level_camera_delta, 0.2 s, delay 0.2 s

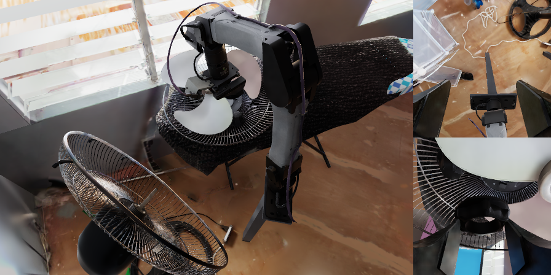R 82 626 568, 19 98 -1, -53 11 84, 57. L -179 450 -317, -43 90 9, 19 0 98, 87. Camera 756, 0 85 52, 100 0 0

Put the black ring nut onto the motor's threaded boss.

R443490456497484533478 L500500500
